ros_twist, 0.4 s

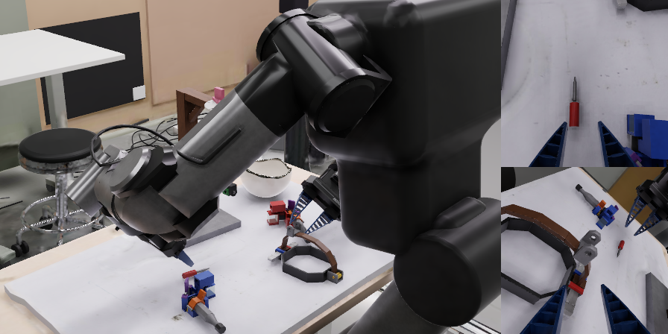R 296 -128 62, -1 91 -41, 75 28 60, 35. L 375 137 56, -4 -61 -79, -100 7 0, 29. Camera -554 884 768, 65 -65 -40, -71 -70 0

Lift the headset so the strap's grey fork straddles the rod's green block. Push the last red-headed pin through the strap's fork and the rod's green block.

right_twist: {linear: {x: -0.003, y: -0.003, z: 0.004}, angular: {x: -0.02, y: -0.15, z: 0.08}}
right_gripper: {position: 0.035}
left_twist: {linear: {x: 0.025, y: 0.049, z: 0.002}, angular: {x: -0.02, y: 0.01, z: -0.03}}
left_gripper: {position: 0.030}
